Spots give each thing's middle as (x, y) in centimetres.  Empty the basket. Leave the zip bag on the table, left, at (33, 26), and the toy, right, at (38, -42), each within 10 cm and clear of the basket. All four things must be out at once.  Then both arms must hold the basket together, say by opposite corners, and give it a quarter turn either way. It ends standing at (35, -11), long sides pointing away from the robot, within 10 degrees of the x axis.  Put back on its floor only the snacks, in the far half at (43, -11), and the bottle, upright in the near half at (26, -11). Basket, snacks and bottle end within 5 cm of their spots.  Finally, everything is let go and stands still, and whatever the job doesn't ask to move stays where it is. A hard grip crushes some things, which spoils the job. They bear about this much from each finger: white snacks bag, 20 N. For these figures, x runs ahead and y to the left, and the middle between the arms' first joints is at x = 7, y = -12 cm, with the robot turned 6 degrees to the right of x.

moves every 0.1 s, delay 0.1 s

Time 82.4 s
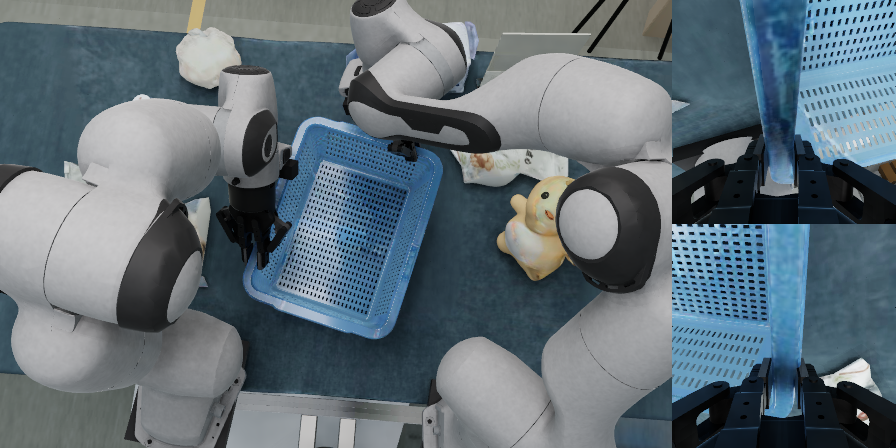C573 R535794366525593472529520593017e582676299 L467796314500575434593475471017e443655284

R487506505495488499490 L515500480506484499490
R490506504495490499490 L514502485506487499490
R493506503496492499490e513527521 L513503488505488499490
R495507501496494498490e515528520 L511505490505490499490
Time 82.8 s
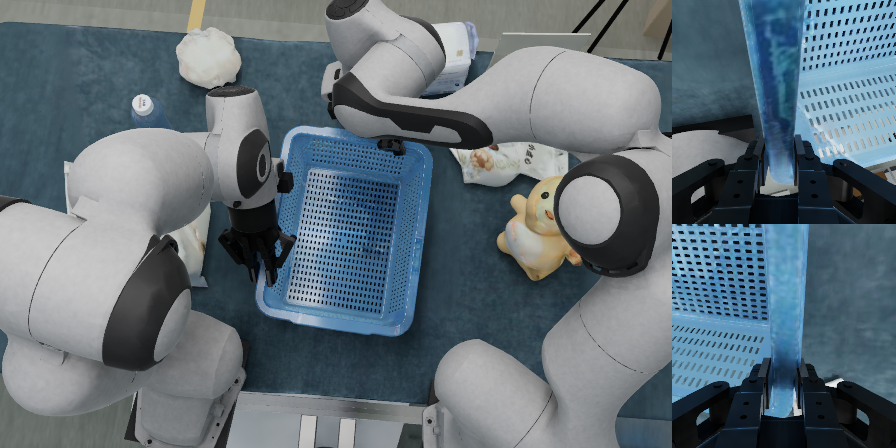C573 R530795369529593475515521597017e582681304 L471796307509576435596476486017e442654277

R496508500496495498490 L509506493505492499490
R498508499496497499490 L507505496505494499490
R501509498496499499490 L505506498505496499490
R503509498496501498490e516526515 L504508500505497498490
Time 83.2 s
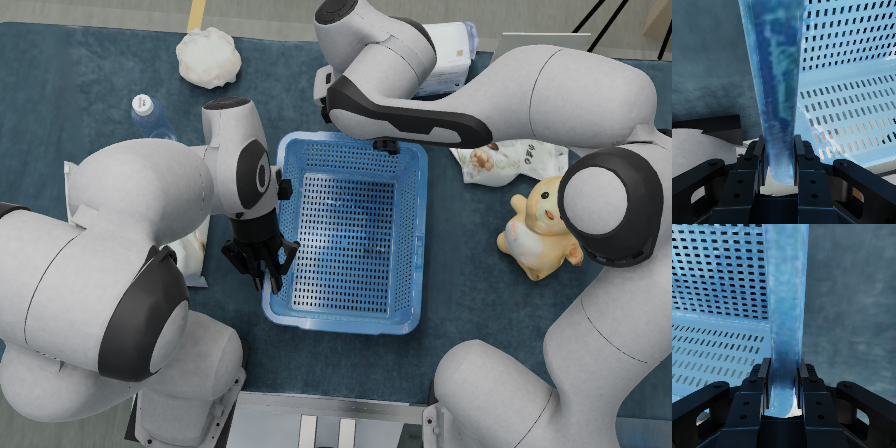C573 R528797369530593477508522597017e583685307 L473798305513576436597477492017e441654275

R504507498497501498490e517526514 L504506502505498498490
R504508498497502498490 L503508502504498498490
R505509497497503498490 L502509502504499498490
R506507496497503498490 L502508502504499498490
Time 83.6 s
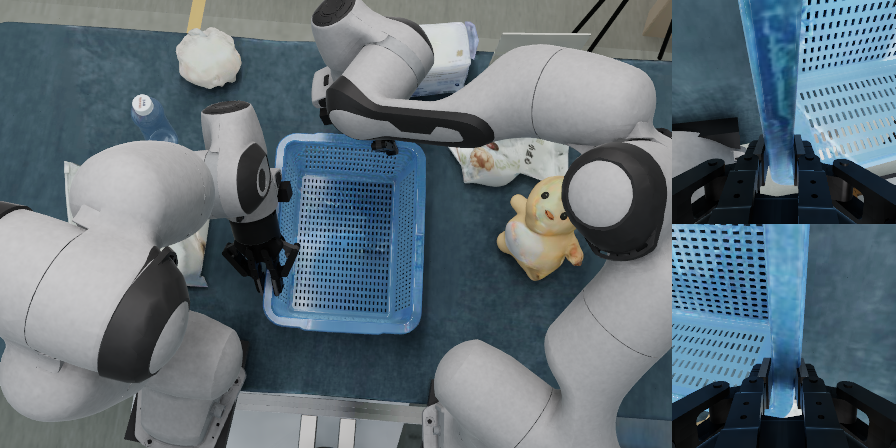C573 R527799370530592477506522597017e585688309 L473799304514577437597477493017e441654275

R506505496498503498490e514519508 L503506502504499498490
R506503496498503498490e513517507 L503505503504499498490
R506502496498503498490 L503505503504499498490
R507502496498504498490 L503505503504500498490
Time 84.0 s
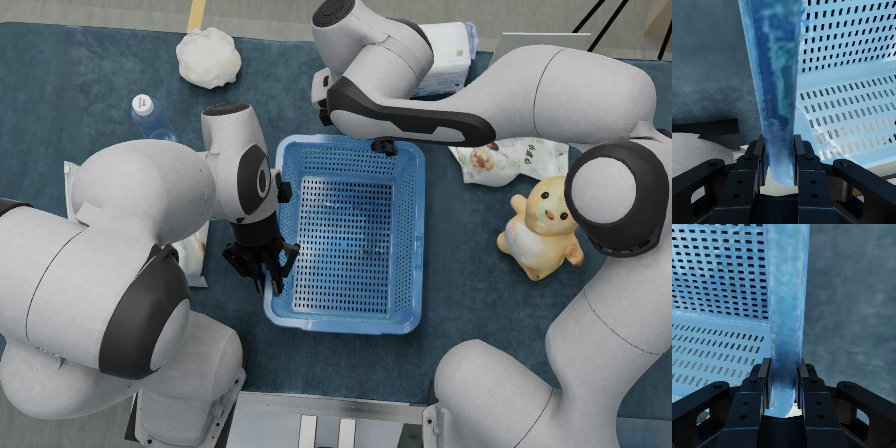C573 R527800370530592476506523597017e586689310 L473799304514577437597477493017e442654276

R507502496498504498490 L503505503504500498490
R505503496498503498490 L502504502503499498490
R503503496498503499490 L501503501
R500502497
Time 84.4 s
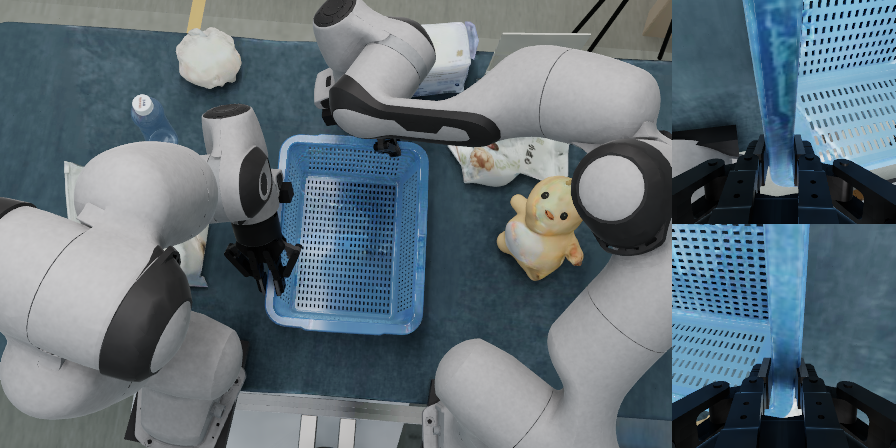C573 R529800369532592475508524597017e588692311 L474800305514578439597476493017e442654276

R499500498
R499500498
R499500498
R499500498
